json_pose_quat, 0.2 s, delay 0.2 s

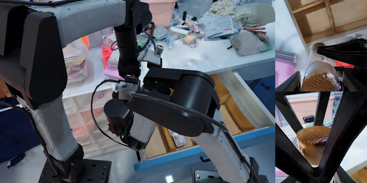R 296 74 91, 99 -15 -1, -15 -99 -6, 32. L 301 77 125, 0 -5 -100, -100 -4 1, 50. Camera -89 2 567, 59 9 -80, 10 -99 -5
{"right": {"position": [0.296, 0.074, 0.091], "rotation": [0.033, 0.705, -0.076, 0.705], "gripper": 0.032}, "left": {"position": [0.301, 0.077, 0.125], "rotation": [0.019, 0.721, -0.693, 0.015], "gripper": 0.050}}

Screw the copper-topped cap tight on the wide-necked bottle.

{"right": {"position": [0.294, 0.052, 0.070], "rotation": [0.057, 0.745, -0.030, 0.664], "gripper": 0.021}, "left": {"position": [0.303, 0.108, 0.175], "rotation": [0.007, 0.749, -0.662, 0.029], "gripper": 0.051}}
